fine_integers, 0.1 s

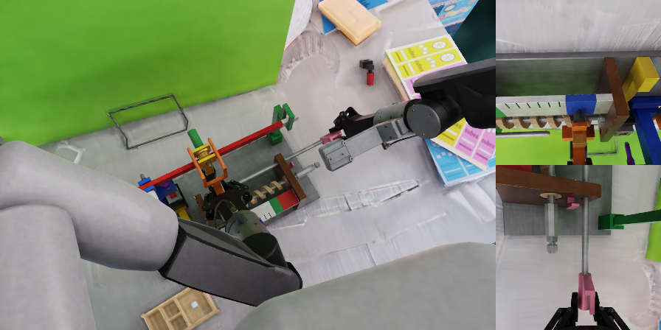R 406 -230 83, 37 30 -88, 90 13 42, 16. L 362 38 124, 72 11 -68, -15 99 0, 16. Camera 117 64 928, 32 -11 -94, -32 -95 0
40631,-22956,8276,18704,22888,7270,1568,36180,3830,12397,-1741,23144,750,1585

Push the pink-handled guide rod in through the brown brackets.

40457,-22454,8173,18687,22928,7261,0,36182,3823,12402,-1741,23144,747,0
